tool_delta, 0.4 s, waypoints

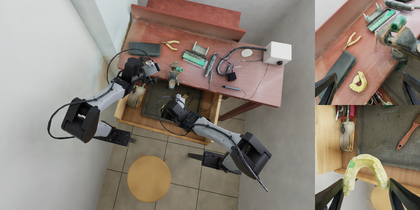R 57 902 190, -36 86 37, 88 44 -17, 65. L -26 822 410, 59 54 60, 47 37 -80, 98. Camera 962, 0 97 25, 100 0 0

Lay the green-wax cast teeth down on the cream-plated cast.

R519475418537488520493 L536541467491543542501
